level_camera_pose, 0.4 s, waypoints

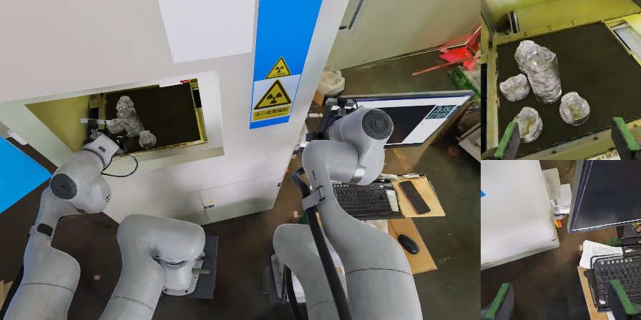R 309 739 489, 1 89 46, 100 0 -2, 86. L -441 795 539, -1 53 85, 100 3 -1, 86. Camera 1365, 2 88 48, 100 -2 0
R577685372501589546600500498086 L390699385499553585600503499086

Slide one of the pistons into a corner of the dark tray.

L395716389502549587600499498086
